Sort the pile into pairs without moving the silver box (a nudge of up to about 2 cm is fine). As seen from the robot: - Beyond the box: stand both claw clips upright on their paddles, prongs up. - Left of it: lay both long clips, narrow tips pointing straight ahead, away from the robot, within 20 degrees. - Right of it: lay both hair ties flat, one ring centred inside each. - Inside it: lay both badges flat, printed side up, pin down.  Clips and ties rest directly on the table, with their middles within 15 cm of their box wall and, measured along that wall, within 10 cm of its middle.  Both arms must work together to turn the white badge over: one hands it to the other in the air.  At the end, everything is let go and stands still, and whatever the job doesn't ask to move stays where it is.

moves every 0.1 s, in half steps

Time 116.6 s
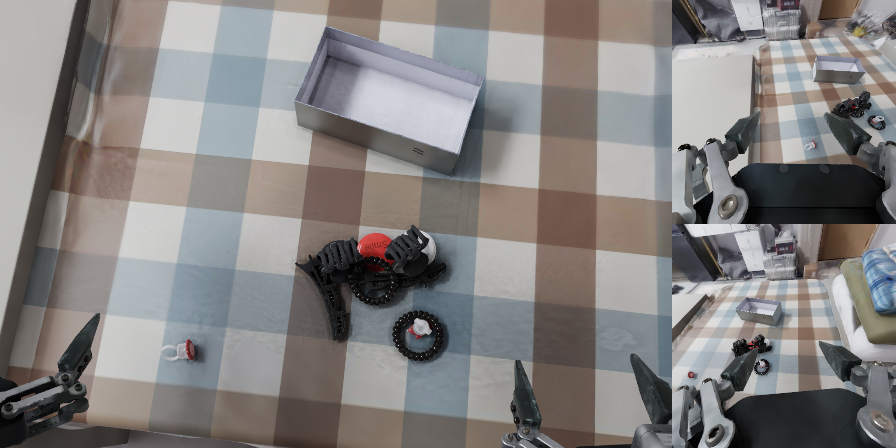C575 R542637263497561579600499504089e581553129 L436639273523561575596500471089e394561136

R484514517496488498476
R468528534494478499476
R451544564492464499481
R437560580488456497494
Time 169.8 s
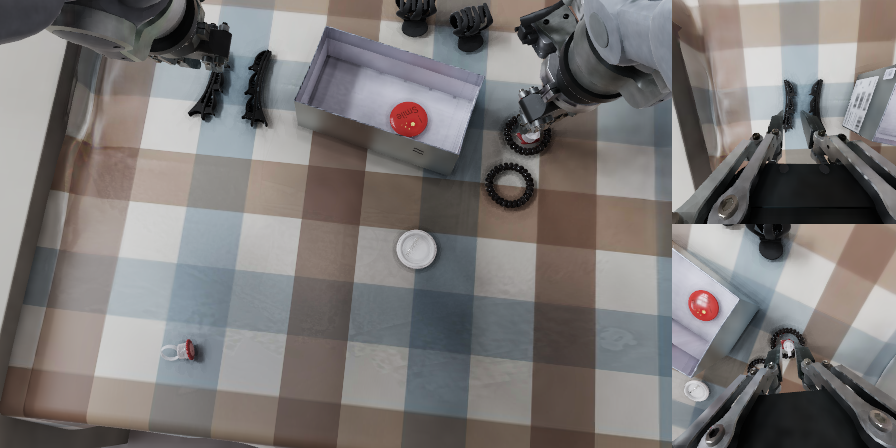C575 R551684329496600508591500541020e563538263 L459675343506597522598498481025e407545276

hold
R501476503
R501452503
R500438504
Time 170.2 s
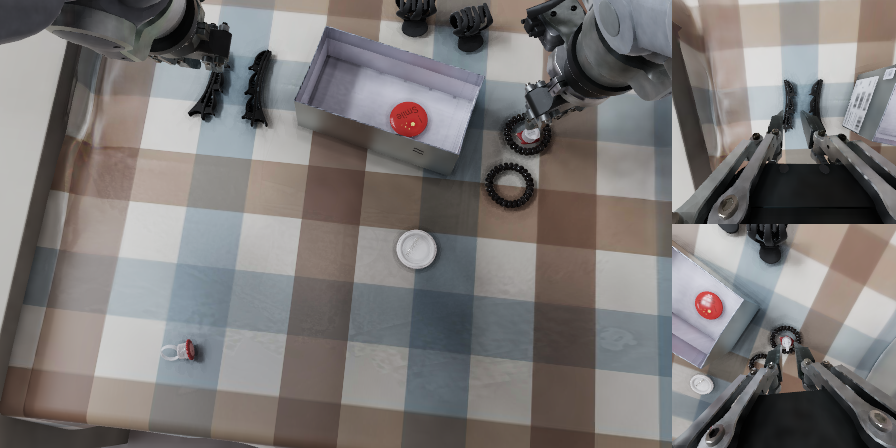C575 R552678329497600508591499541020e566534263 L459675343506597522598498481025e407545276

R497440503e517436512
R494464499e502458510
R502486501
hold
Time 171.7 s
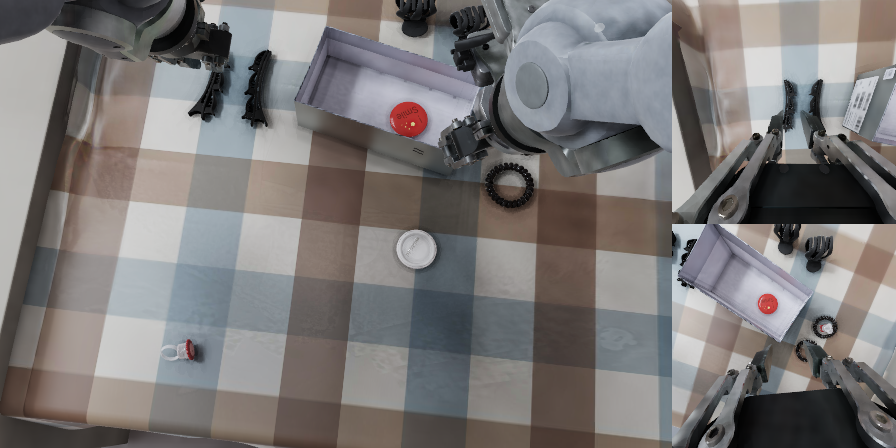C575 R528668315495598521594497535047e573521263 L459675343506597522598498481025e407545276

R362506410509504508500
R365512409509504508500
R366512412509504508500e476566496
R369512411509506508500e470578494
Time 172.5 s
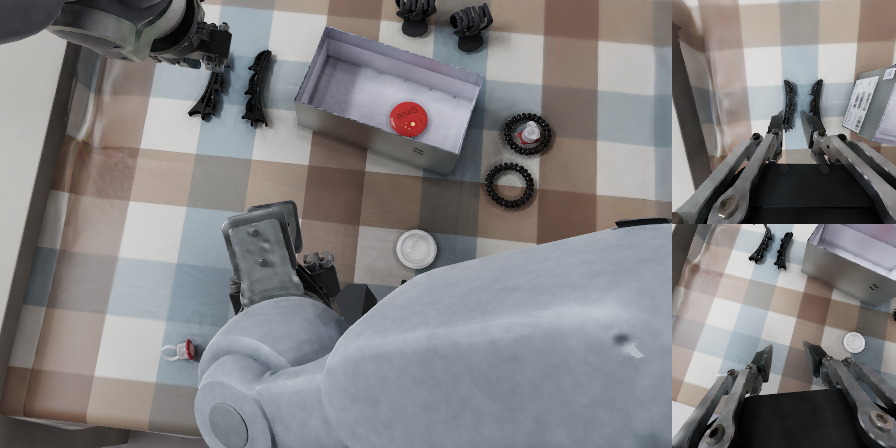C575 R482671288492592539596497526047e558544262 L459675343506597522598498481025e407545276

R363520404508508508500
R367520410510508507500
R394516433509504504500e430592446
R418516443506502502500e455584437
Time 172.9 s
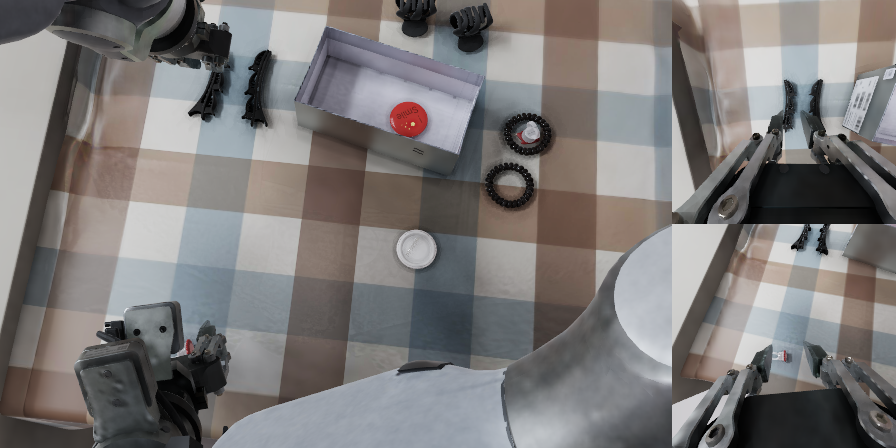C575 R456674270491587548598498522047e540564254 L459675343506597522598498481025e407545276

R463514469
R483506488
R501500507
R501498507
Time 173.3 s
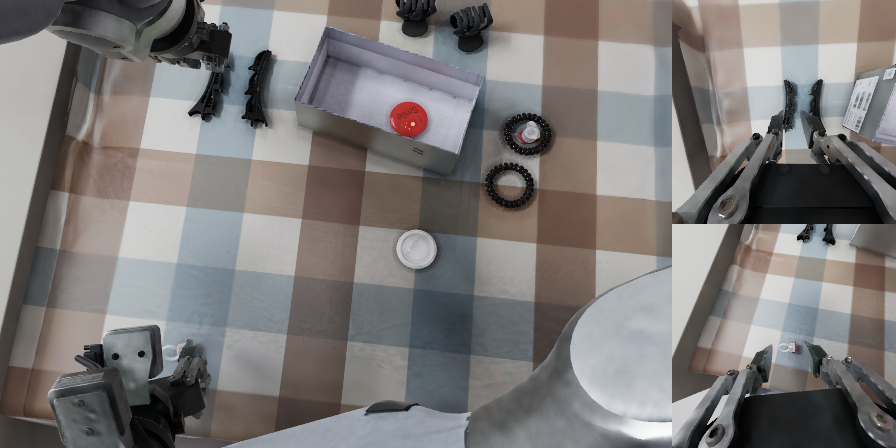C575 R453675267491588547598499521047e538569250 L459675343506597522598498481025e407545276

R500498504
hold
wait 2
R499520502500506500500
R498538504500512500500
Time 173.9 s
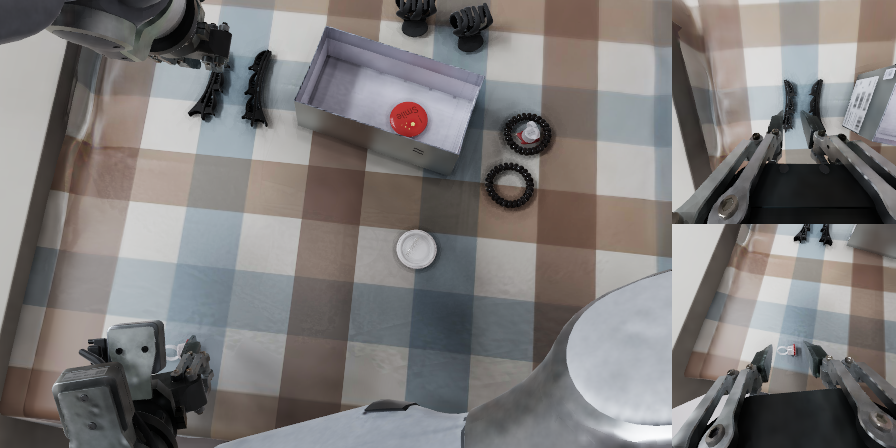C575 R453677269492587548598499518047e537571248 L459675343506597522598498481025e407545276

R496546498499508502500e497546451
R495544496e505546448
R505538489
R501524492
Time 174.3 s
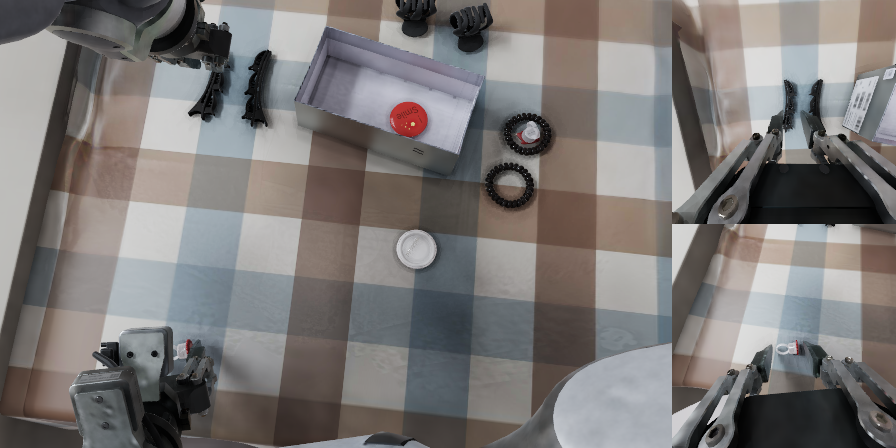C575 R453684268493587548599500515047e537577241 L459675343506597522598498481025e407545276

R499510497500500500475e502516479
R496504498500500500475e503514482
R499504493498500499482
R500502496498500499492
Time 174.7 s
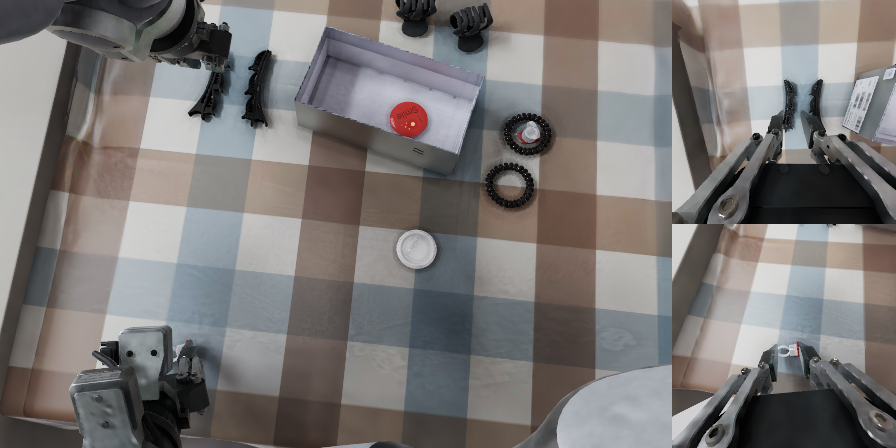C575 R452685269493587549599500515031e537579239 L459675343506597522598498481025e407545276

R500502496498500499492
R502502496498500499492
R502480496
R500458496
R495444502e524500495
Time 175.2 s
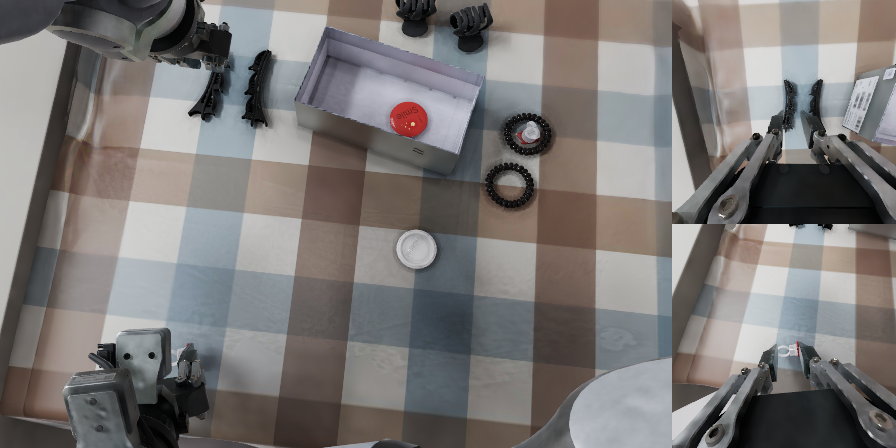C575 R453680268494588548599498515031e539578240 L459675343506597522598498481025e407545276

R494444504e526506490
R496468498
R494486498
R497496501
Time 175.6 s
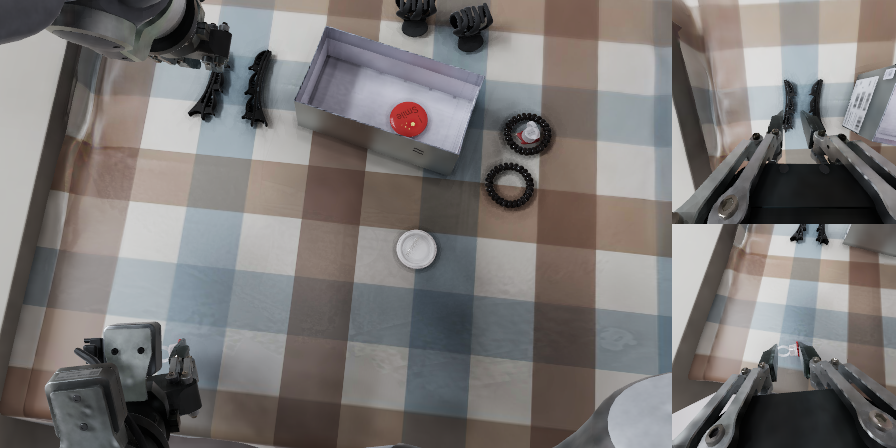C575 R453675268494588548599499515031e542578239 L459675343506597522598498481025e407545276

hold
R497498501
R497498501
hold
R527496514
R557492529
R599490553
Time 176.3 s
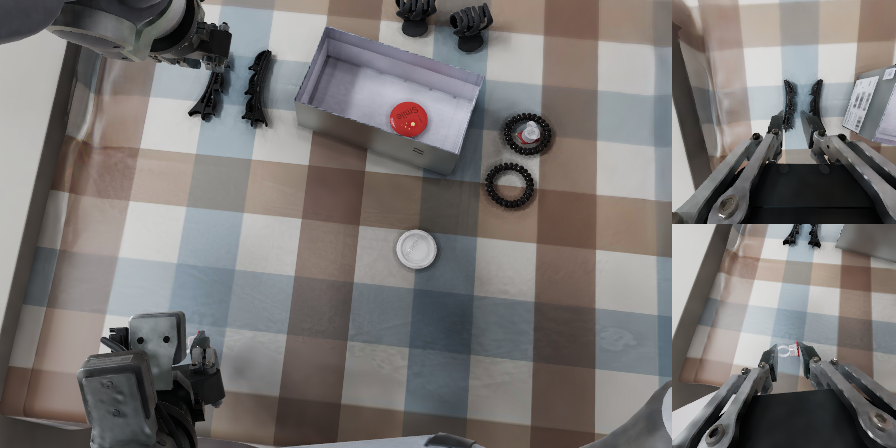C575 R460674271493588547599500516031e549576239 L459675343506597522598498481025e407545276

R620488565e614472488
R633488570e621466478
R634492564
R631494565
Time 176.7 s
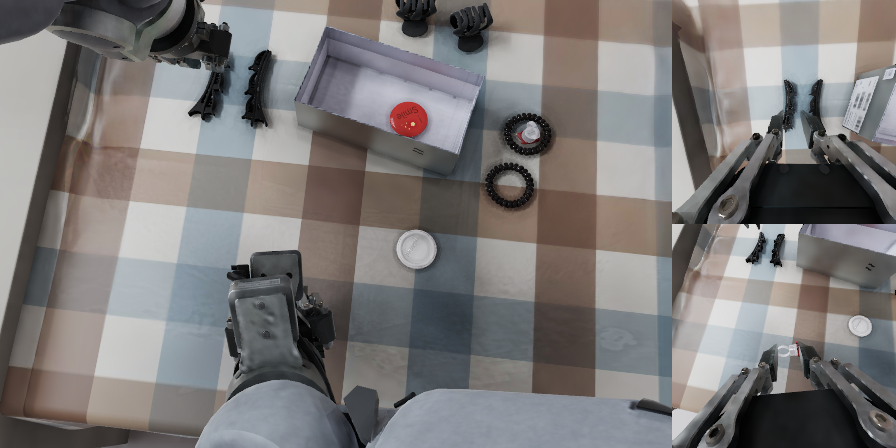C575 R484673283492588547599500516031e571569237 L459675343506597522598498481025e407545276

R633494570
R637500572e587454470
R639502571e579458464
R644508571
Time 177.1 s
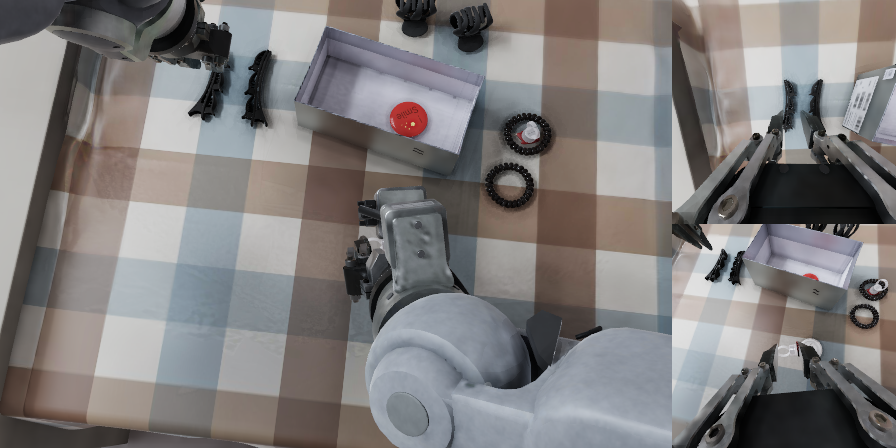C575 R510674296492588547599501516031e587559232 L459675343506597522598498481025e407545276

R640512569
R637512572
R639514571
R620514560e525486478
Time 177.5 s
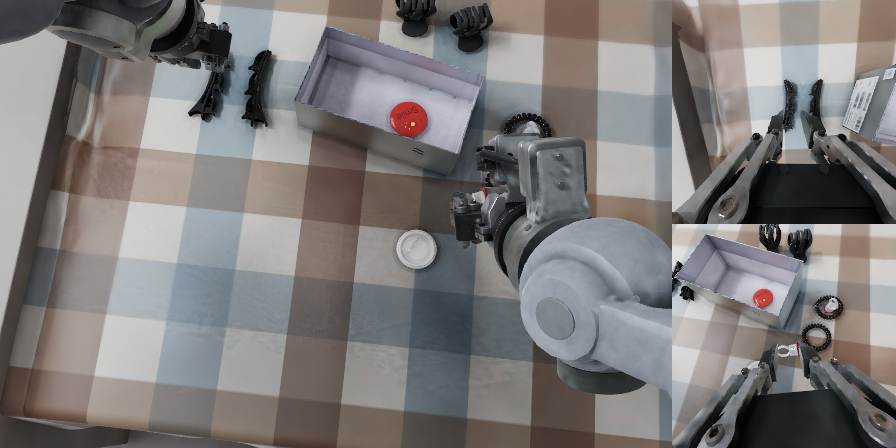C575 R535676309492588548599500516031e595552229 L459675343506597522598498481025e407545276

R599510549e517494481
R549508523
R521504507
hold
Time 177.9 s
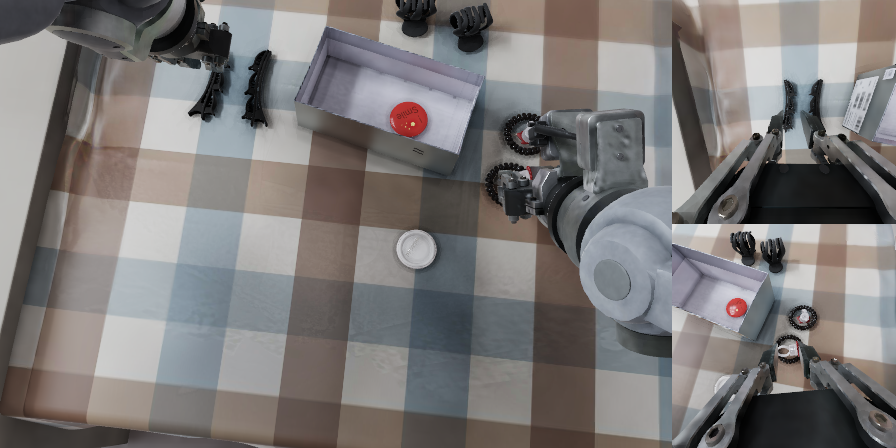C575 R544677314493588548599499515031e596552227 L459675343506597522598498481025e407545276

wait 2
R498520499
R500540500
R501540498
R504530495
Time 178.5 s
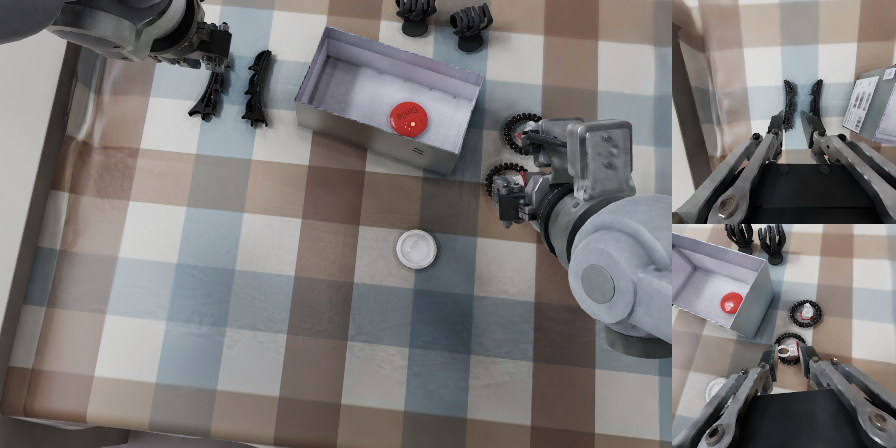C575 R544683314493587548599500515031e594554228 L459675343506597522598498481025e407545276

R503514499500500500515
R501506498500500500515
R501502498500500500513
R501502498500500500505
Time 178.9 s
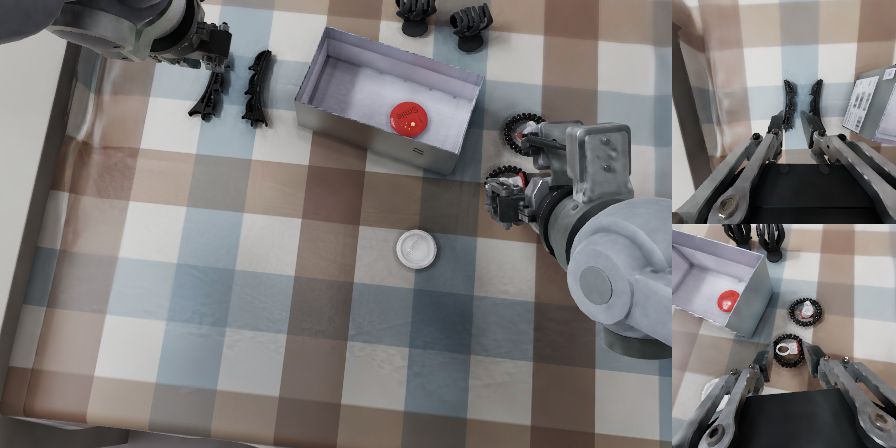C575 R544684314493587548599500515044e594555228 L459675343506597522598498481025e407545276

hold
hold
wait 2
R500476500
R500452500
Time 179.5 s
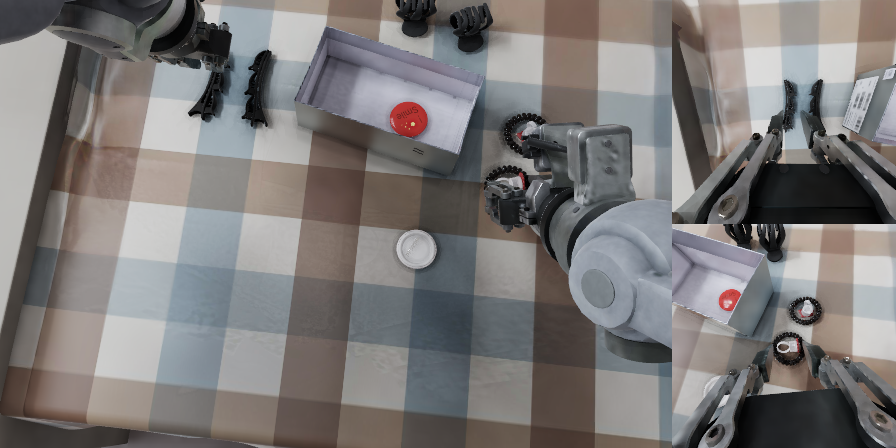C575 R544682313493588548599499515045e595554227 L459675343506597522598498481025e407545276

R498440504
R497438507
R498460506e514490487
R499482506e507500490
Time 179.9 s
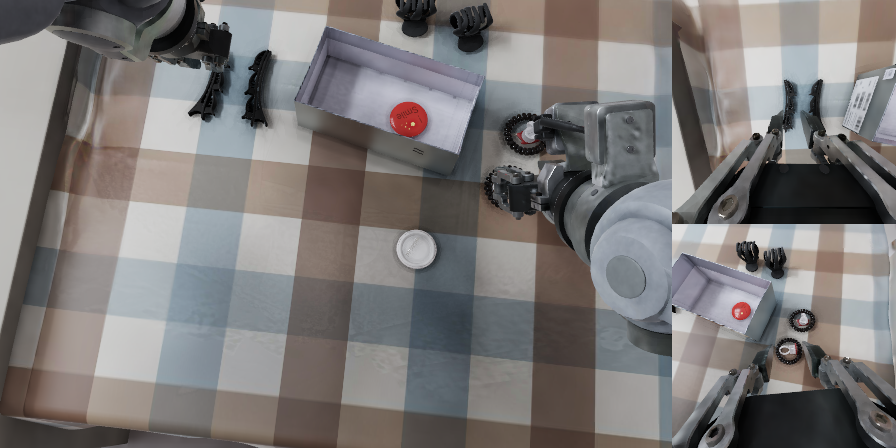C575 R544673314493587548599500515045e599550225 L459675343506597522598498481025e407545276

hold
hold
hold
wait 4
R470498478484500497509
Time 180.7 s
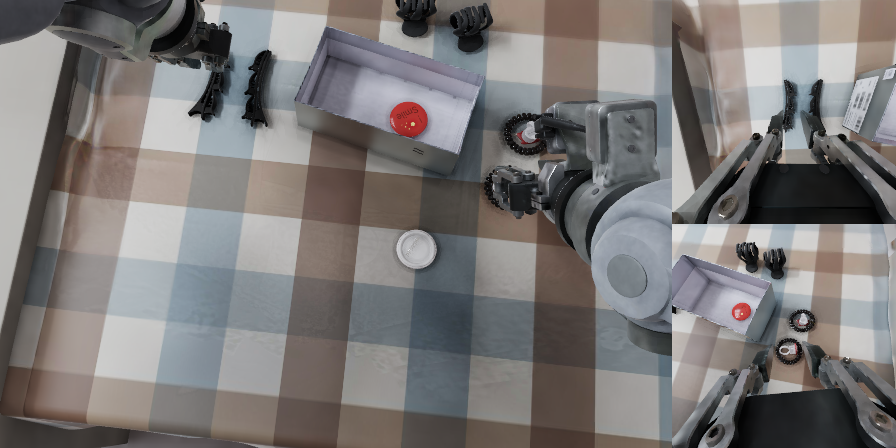C575 R544674312494589545599499515046e597551226 L459675343506597522598498481025e407545276

R440498457467500495509
R390496446454498495507
R373502437441498494500
R384506450450496496500
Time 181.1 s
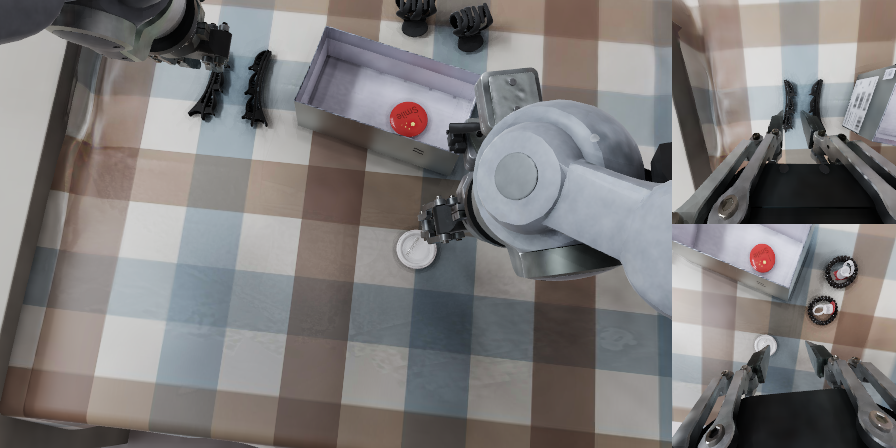C575 R525675297498599510599500515054e587554237 L459675343506597522598498481025e407545276

R413508469465498496500
R461508485482500497500e452496547
R487504501e482486527
R508500508
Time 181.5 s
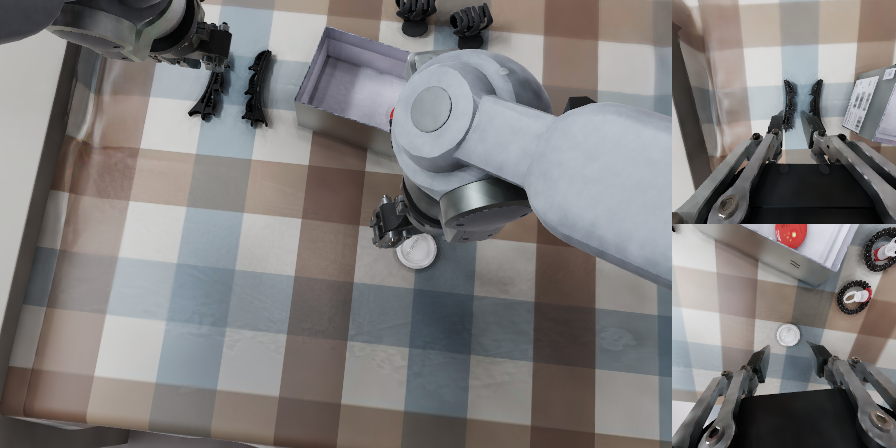C575 R517676294500600498599501516054e578555245 L459675343506597522598498481025e407545276

R503502503
hold
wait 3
R499520502
R501540503
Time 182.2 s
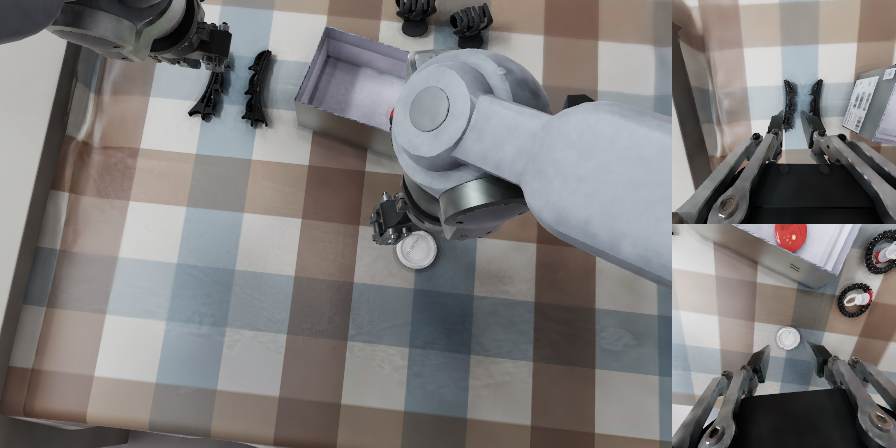C575 R517678295499600499599501516054e577555245 L459675343506597522598498481025e407545276

R503548497
R504548495e475494522
R502534496e478482530
R510522502
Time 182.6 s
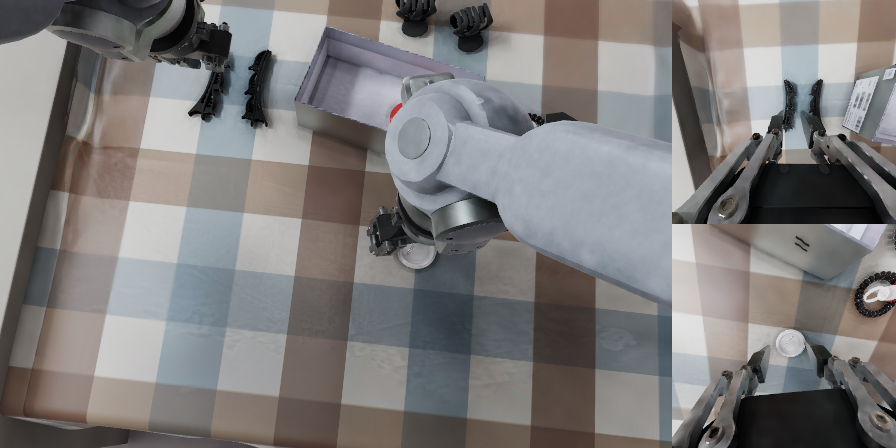C575 R517686294499600498599501515054e573555248 L459675343506597522598498481025e407545276

R507510503
R503506499
R500504500501500498480e493484517
R500504500500500500480e493484517
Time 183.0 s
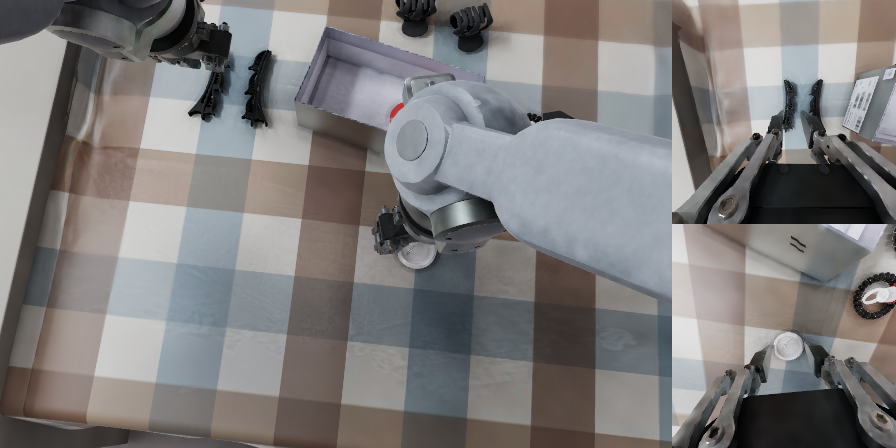C575 R517687295500600499599500515046e572554250 L459675343506597522598498481025e407545276

R500500500500498500484
R502502496500500500492
R502502496500500500492
R502502496500500500492
R502480496
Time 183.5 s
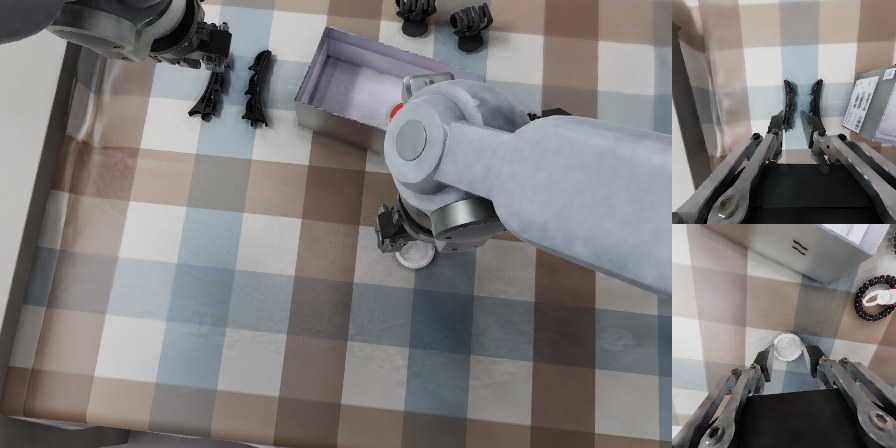C575 R517687295500600499599500515043e572552251 L459675343506597522598498481025e407545276

R502458496
R498444504
R497442507e515450520
R495464507e505462519
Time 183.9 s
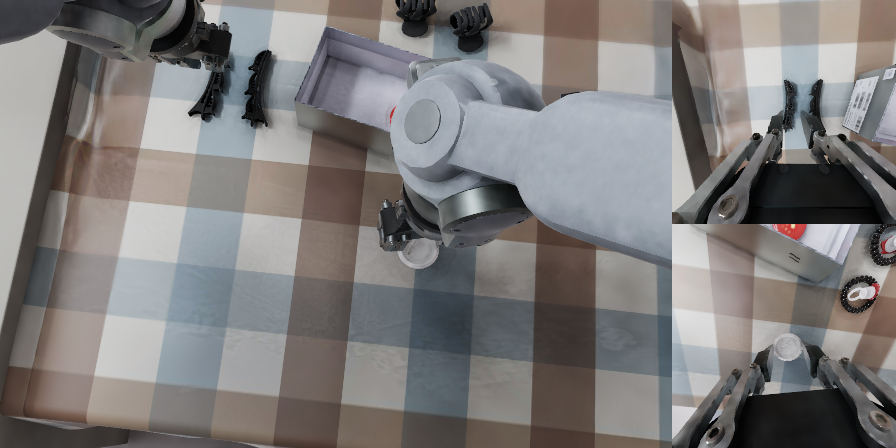C575 R517678294500600498599501515043e575547252 L459675343506597522598498481025e407545276

R502484510
hold
hold
hold
hold
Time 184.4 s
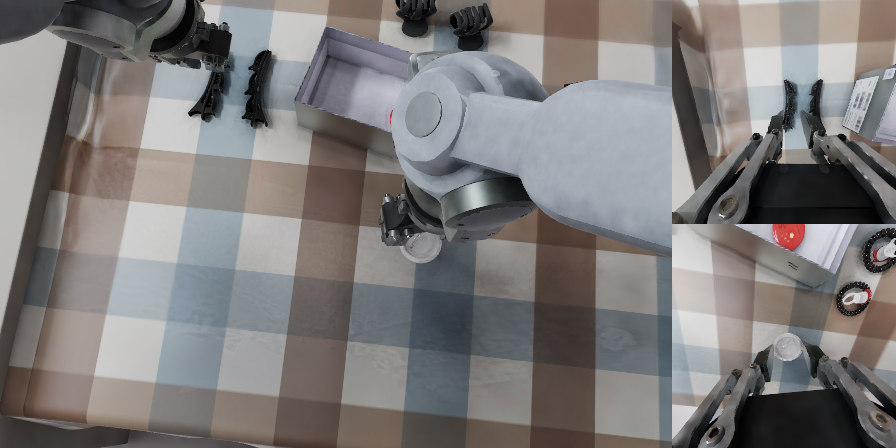C575 R518677295500600499599500515043e577545252 L459675343506597522598498481025e405545276

R494490498509498508490 L516480478491498485536
R491480496518494519490 L531462454484496471536
R490470489527490529490 L548436429479494454527
R488462486533490536490e588470438 L566422407472496442510
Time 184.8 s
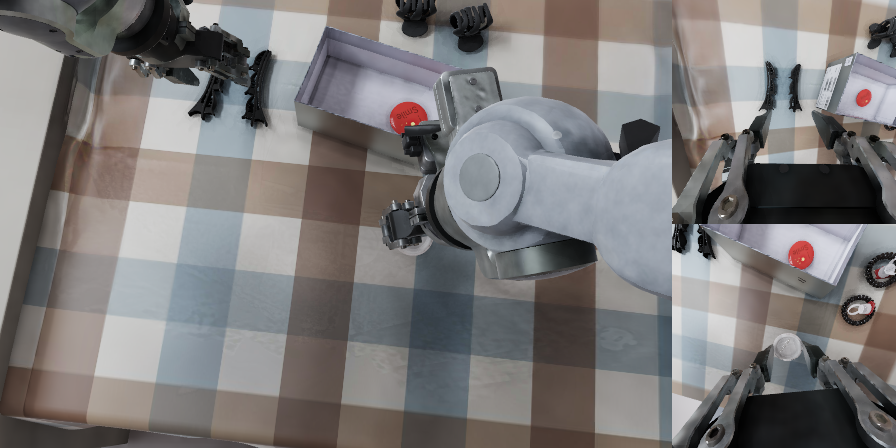C575 R515672296484598515597513522043e587542246 L466666333530595510595472487059e394542273

R490460478534490538490e586474426 L571418396469496436500
R491462476534488538490 L573420396469496436500
R490464478534488538490 L568430392469494436500
R491468475533490536490 L570436388467494436500
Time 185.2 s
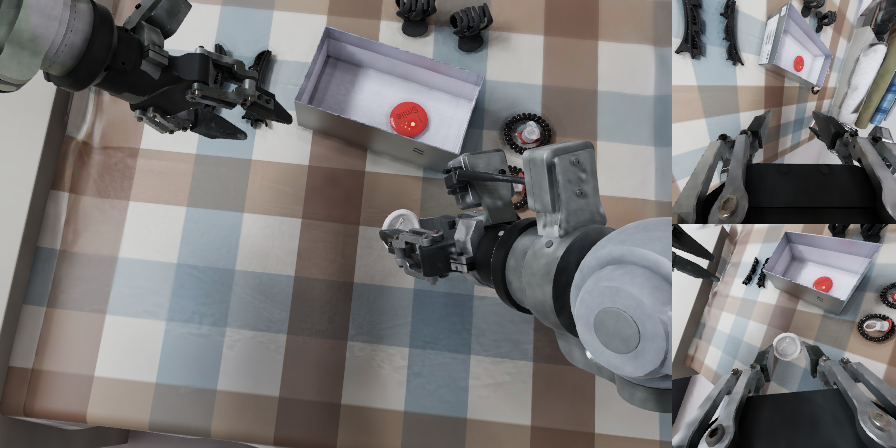C575 R511664295459584534589530534043e600539233 L478651315565576495576435499060e380541266

R492468477534490537490 L568442388465494435500e476526470
R492468477535488539490 L564446391467494436500e491534475
R498474480534490537490 L546466409473496451500
R501478483533490536490e502542455 L534478425477496462500
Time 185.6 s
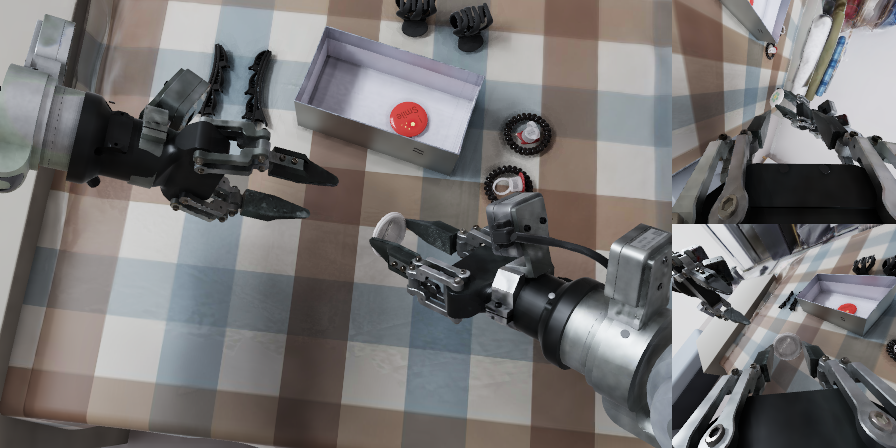C575 R507654291431553550572543554043e604543222 L492638293593534485537409521060e377548260

R496478483533490536490e491556459 L518490462487498479500
R499476491535492535490 L506502487496500494500e513492516
R494478489535490535490 Le510480522
R493478491534490537490
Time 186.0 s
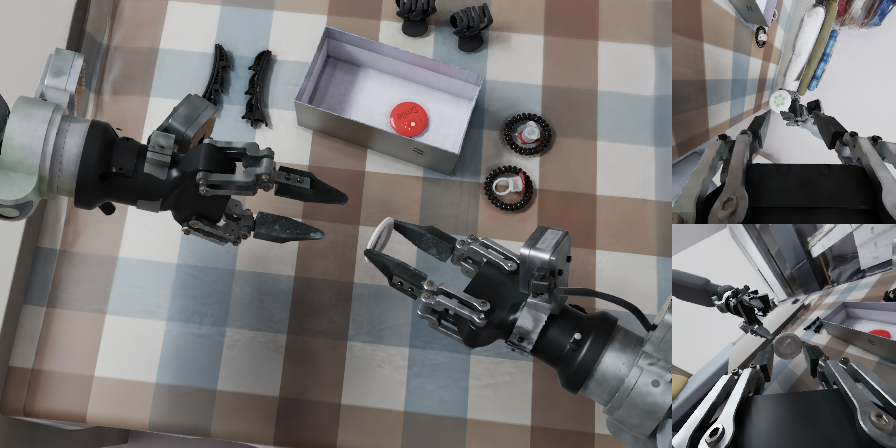C575 R504646289417518552554545571043e600555216 L494638289595528484531408524060e379548261

R492478492537490535490e439600459
R492480492537492535490e423618436
R500486500529498530490 Le512478523
R506492507521502522490 Le515474526
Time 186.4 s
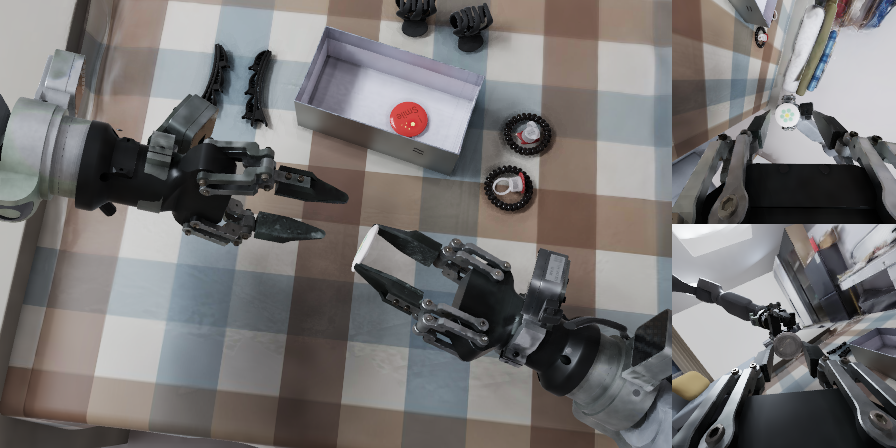C575 R501640285412485545537538585043e587573208 L494638289595528484531408524060e380547263

R507498509510502511490
R506504511 L498498504
R505504504
hold
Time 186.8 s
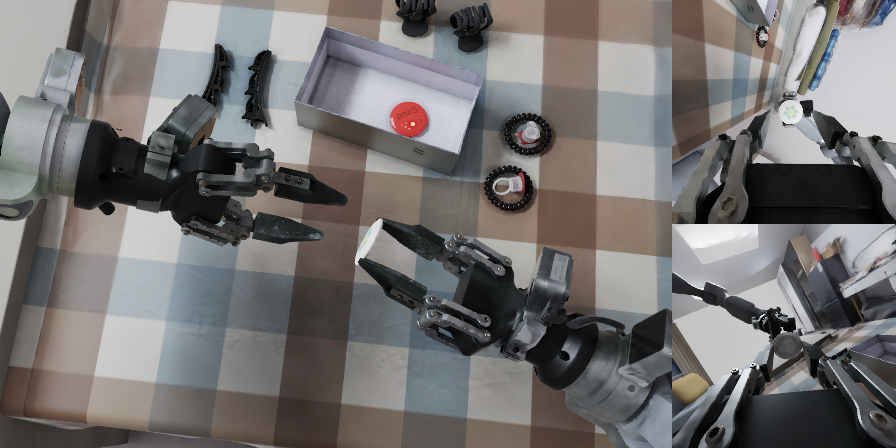C575 R502640287413481546537536586043e582577207 L493638289595528484532408524060e381546264

hold
hold
hold
hold
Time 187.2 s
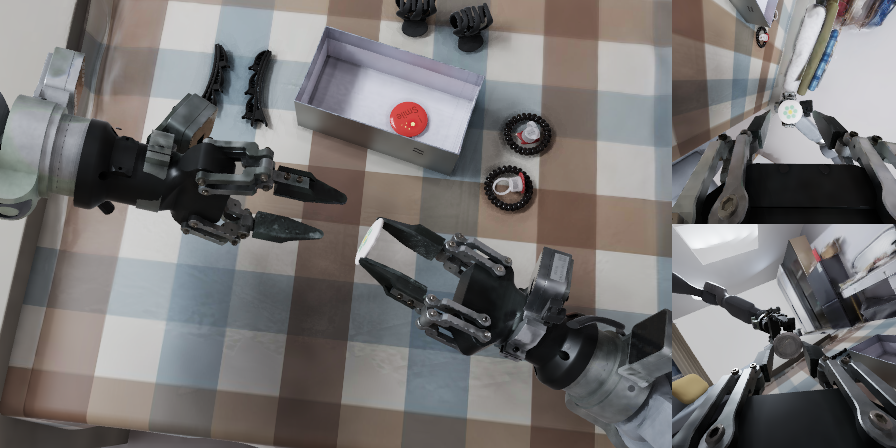C575 R502640287413481546537536585043e582577207 L493638290595528484531408524060e381545265

hold
L517504490
L533508479
L541510470
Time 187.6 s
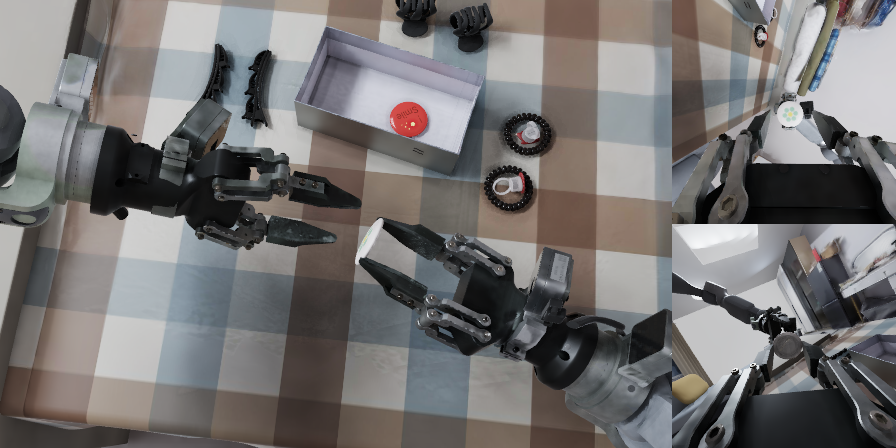C575 R502640287413481546537536585043e582577207 L497639288595528485531408524060e382546265

L539510471
L528506481e518498514
L519504486e517492516
L506504492499502502473
